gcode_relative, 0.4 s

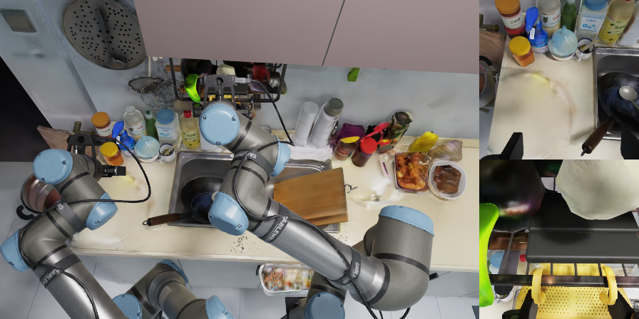R 484 15 610, 74 -2 -67, 0 -100 3, 67. L 377 365 426, 47 -2 -88, 1 -100 3, 88. Camera -117 6 1314, 52 -4 -85, -1 -100 4

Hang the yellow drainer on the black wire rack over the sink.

T1 G91 G1 X-0.8 Y0.5 Z-0.4 A-0.1 B-0.4 C0.0 S82.5
